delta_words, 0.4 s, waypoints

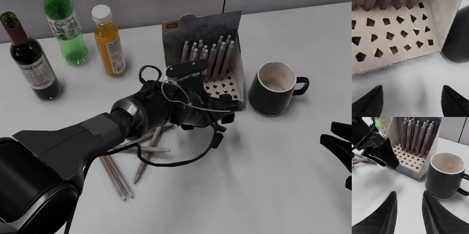R 264 528 268, -66 36 66, 70 1 71, 25. L 82 631 369, 44 81 38, 89 -45 -9, 59. Camera 697, 0 87 50, 100 0 0

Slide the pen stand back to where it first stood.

R close 1 L left 2 down 26 away 2 tipaway 6 ccw 14 tipleft 22 open 1
